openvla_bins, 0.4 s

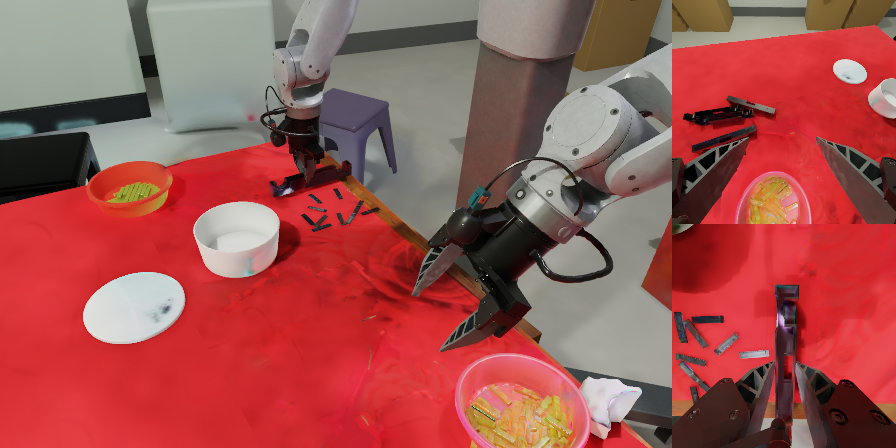R -67 -104 1235, 0 80 60, -49 -52 70, 21. L 112 105 632, -58 72 38, -25 -59 77, 83. Camera 683, 0 -80 -59

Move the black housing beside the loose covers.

134 140 124 128 128 128 49 128 128 128 128 128 128 255
